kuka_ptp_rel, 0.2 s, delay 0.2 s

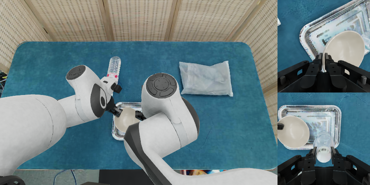R joints 37 -8 -7 -144 -2 136 -18, 383 -23 186, -1 -1 -100, 8 -100 1, 29. L joints 2 9 -11 -145 -30 145 -5, 419 141 71, -14 -30 -94, -35 -87 33, 5. Camera 226 14 867, 36 4 -93, 11 -99 0

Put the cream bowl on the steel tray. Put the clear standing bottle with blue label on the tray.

R: GRIP(0.3)
L: PTP_REL {A1 -0.04, A2 0.09, A3 -0.04, A4 -0.02, A5 0.02, A6 0.25, A7 -0.09}
L: GRIP(0.0)
